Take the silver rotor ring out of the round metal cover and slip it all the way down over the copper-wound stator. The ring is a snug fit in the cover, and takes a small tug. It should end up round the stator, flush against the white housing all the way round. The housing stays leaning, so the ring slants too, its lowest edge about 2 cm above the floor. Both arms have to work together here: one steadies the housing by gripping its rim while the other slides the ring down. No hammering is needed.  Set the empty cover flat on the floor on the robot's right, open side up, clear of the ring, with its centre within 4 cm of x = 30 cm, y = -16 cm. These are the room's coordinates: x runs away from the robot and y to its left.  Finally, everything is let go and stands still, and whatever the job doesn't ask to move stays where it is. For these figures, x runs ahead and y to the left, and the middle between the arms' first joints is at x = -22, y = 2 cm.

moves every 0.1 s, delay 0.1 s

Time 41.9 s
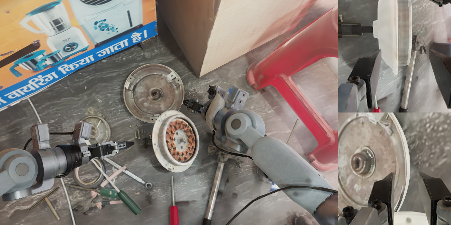C577 R510763320457580542579556476022e589660223 L468726282572565526567426500044e365625206

L487509501499499503500
L487508501500499503500
L487509501500499503500
L487509501499499504500
L486510500499499504500
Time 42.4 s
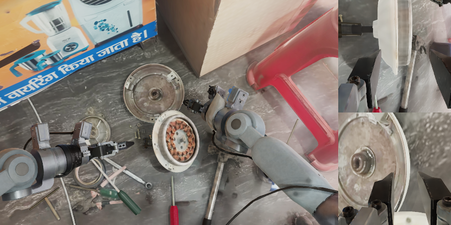C577 R510763320457580542579556476022e589660223 L468726282572565526567426500044e365625206

L487509501500499503500
L487508500500499503500
L486510500499498504500
L486510500499498504500
L487509500499499503500
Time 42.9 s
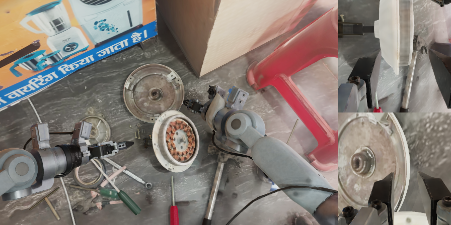C577 R510763320457580542579556476022e589660223 L468726282571565526567426500044e365625206

L487508500500499503500
L487509501500499503500
L487509500499499504500
L486510500499499504500
L487509500500499503500
